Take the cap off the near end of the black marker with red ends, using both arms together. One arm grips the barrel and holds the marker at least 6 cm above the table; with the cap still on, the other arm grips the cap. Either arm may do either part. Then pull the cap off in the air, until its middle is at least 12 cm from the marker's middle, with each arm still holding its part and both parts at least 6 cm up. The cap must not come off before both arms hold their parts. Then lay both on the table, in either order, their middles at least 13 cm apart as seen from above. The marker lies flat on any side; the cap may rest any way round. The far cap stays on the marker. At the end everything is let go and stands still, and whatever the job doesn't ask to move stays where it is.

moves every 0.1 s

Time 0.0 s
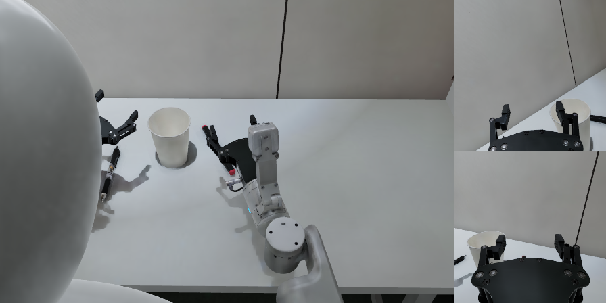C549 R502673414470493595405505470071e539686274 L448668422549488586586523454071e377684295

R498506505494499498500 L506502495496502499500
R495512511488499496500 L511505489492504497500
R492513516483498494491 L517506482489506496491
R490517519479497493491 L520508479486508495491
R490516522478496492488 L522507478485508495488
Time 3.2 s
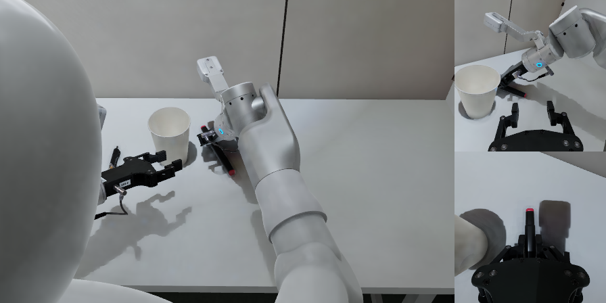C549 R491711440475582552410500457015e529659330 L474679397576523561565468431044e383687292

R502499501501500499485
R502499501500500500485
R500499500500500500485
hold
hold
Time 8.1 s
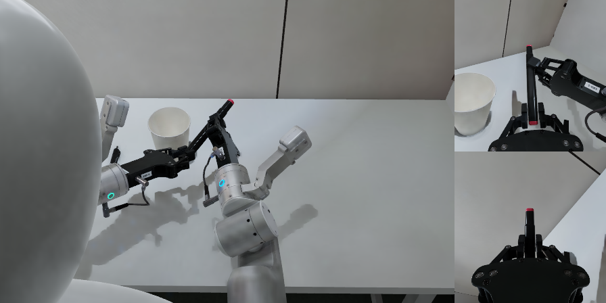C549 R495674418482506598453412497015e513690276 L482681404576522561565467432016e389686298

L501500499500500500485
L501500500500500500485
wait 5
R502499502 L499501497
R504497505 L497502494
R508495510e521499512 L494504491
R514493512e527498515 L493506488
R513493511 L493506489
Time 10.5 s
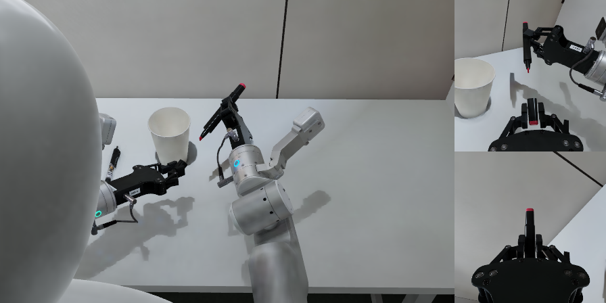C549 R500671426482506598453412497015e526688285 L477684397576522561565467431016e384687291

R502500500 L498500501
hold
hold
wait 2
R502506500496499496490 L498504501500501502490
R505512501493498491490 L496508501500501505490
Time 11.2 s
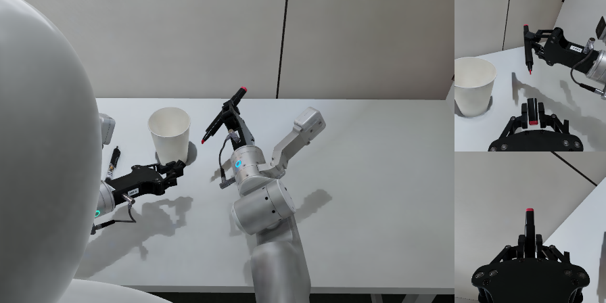C549 R502673426481512598449414501015e527688286 L476685397576523561565468431016e383687291

R508515502490496485490 L493512503500501508490
R509520502486495481490 L493514502500502509490
R509521502485494480490 L493515503500502510490
R508522502486494480490 L493515502500502511490
R510524502486494480490 L493515503500502510490
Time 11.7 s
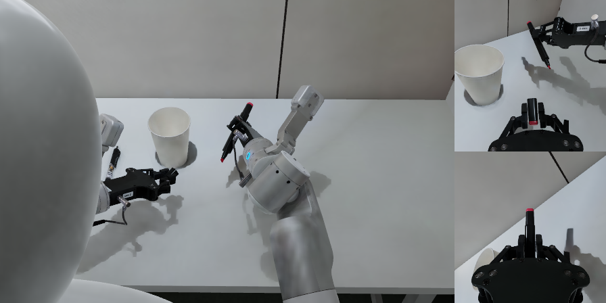C549 R507686426482542589423438514015e536683294 L472693398572536559568479429016e379685295

R509524502485494480490 L492515503500502510490
R510523503485494480490 L492516502500503510490
R509523503485494480490 L493515503500503510490
R510524502485495480490 L492516503500502511490
R509524502485494480490 L493515503501502511490
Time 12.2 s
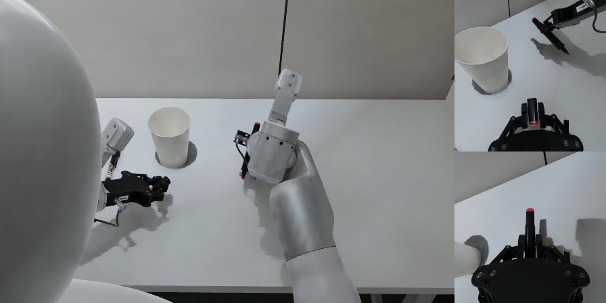C549 R513699426495570571405474518015e539676307 L467701400567549556568492427016e376682300

R507520503487495483490 L494513502500502509490
R506517503489496485490 L494512502500502508490
R502518502491496488490e502485518 L497515501500501506490
R499520501492496490490e504486516 L500520500500501505490
R502515500496498493490 L501517499500501503490
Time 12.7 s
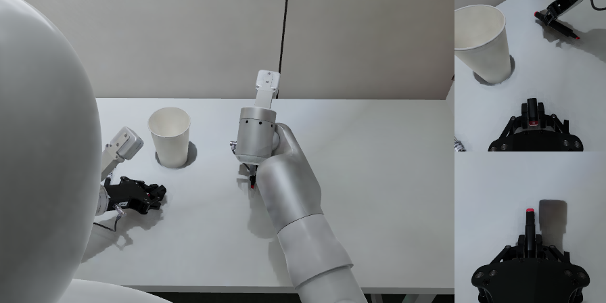C549 R516709427507581558401499514015e538670316 L465709400562557555567499426016e374680303

R499510500 L502511499
R499507500 L502507500
R500507500 L502506499
R500504500e507495502 L502503499
R500502500e507495502 L502502499
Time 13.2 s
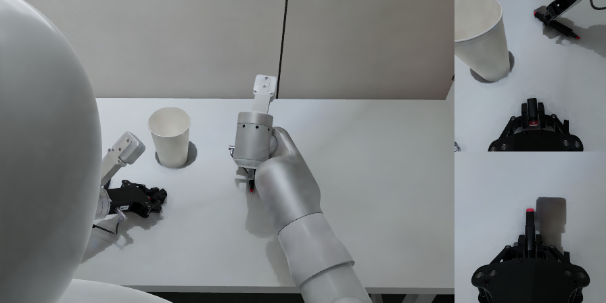C549 R516711427508581558401500514015e539669316 L465711401561557555567500426016e374680303

L502501499
L502501498
hold
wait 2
R500501500500500500516 L500500500500500500514
R500501499499500500516 L500500500500500500514
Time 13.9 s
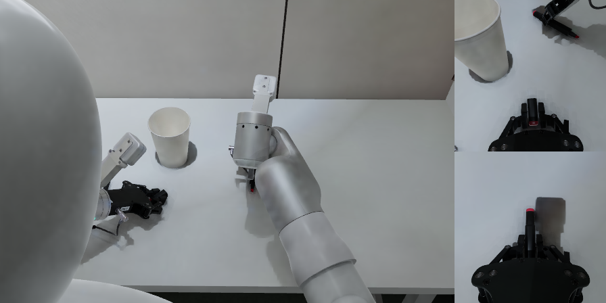C549 R516712427508581558401500514021e540668316 L465711400562557555566500425021e374680303

R500500499499500500514 L500500500500500500512
R499499500500500500505
hold
hold
hold
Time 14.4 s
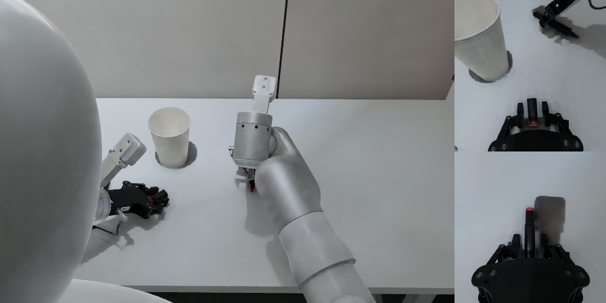C549 R516712427508581557401501514031e540668317 L465711400562557554566500425028e374680303

R500489499500500501511 L499490499500500500513
R500479498500500500511 L499480499500500500513
R499466494501500500512 L494465498501500500513
R496458490501500501506 L489456496501500500506
R497463491e511491504 L489460496
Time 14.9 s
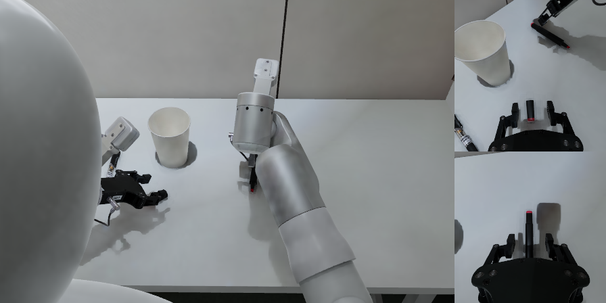C549 R515698423507582557401499514045e540668317 L464698397562557554566499425044e373679304

R498472492e517486505 L491469497
R504484496 L494485499
R499495499 L497494502
L498499501
L498499501
L498499501
L498499501
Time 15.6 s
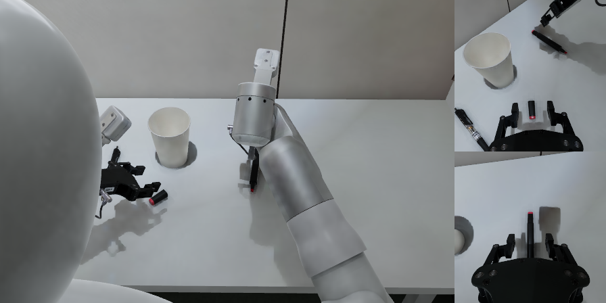C549 R515693422508581558401499514045e544665318 L462693397562557554566500425044e371678304

hold
hold
hold
hold
hold
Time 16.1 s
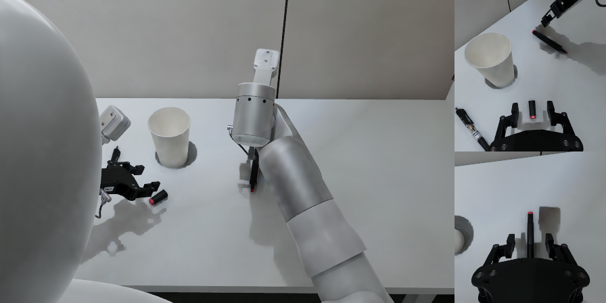C549 R515693422508581558401500514045e544665318 L462693397562557554566500425044e371678304

hold
hold
hold
hold
hold
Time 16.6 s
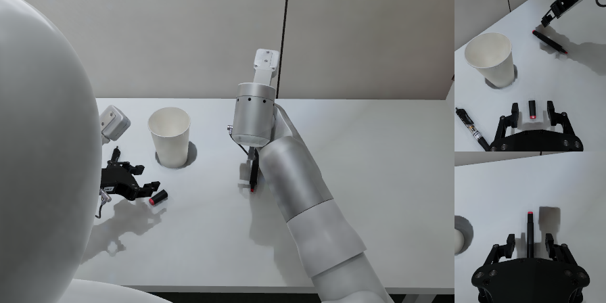C549 R515693422508581558401500514045e544665318 L462692397562557554566500425044e371678304

hold
hold
hold
hold
hold
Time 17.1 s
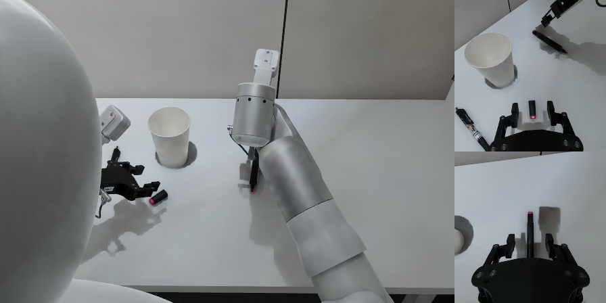C549 R515693422508581558401500514045e544665318 L462692397562557554566500425044e371678304

done
